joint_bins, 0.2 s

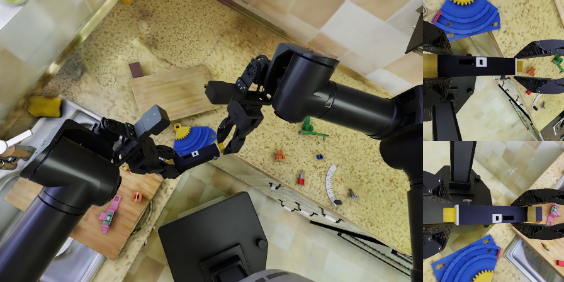R joints -86 -35 84 -90 -38 58 79, 417 -75 180, -39 42 -82, 90 -1 -43, 34. L joints -79 42 -80 -94 45 54 -69, 413 61 165, -34 -57 -74, -91 1 42, 32. Camera 363 79 799, 13 -20 -97, -36 -92 14

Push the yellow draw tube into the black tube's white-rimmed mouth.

125 128 129 130 129 127 132 98 128 128 128 128 128 128 128 0
